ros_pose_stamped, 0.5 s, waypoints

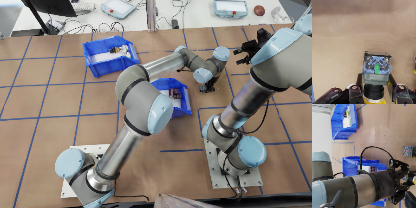R 471 -419 257, 0 87 -50, 0 -50 -87, 87. L 431 -318 34, 0 -1 -100, 100 0 0, 37. Camera -127 18 952, 46 -1 -89, -6 -100 -2
right_pose: {position: {x: 0.4707, y: -0.4187, z: 0.2574}, orientation: {x: -0.866, y: 0.001, z: 0.000, w: 0.500}}
right_gripper: {position: 0.0868}
left_pose: {position: {x: 0.4309, y: -0.3176, z: 0.0343}, orientation: {x: 0.708, y: 0.706, z: -0.003, w: 0.003}}
left_gripper: {position: 0.0375}

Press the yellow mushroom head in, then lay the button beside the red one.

right_pose: {position: {x: 0.4707, y: -0.4194, z: 0.2572}, orientation: {x: -0.867, y: 0.003, z: 0.000, w: 0.499}}
right_gripper: {position: 0.0876}
left_pose: {position: {x: 0.4295, y: -0.3178, z: 0.0188}, orientation: {x: 0.707, y: 0.707, z: 0.000, w: -0.003}}
left_gripper: {position: 0.0498}
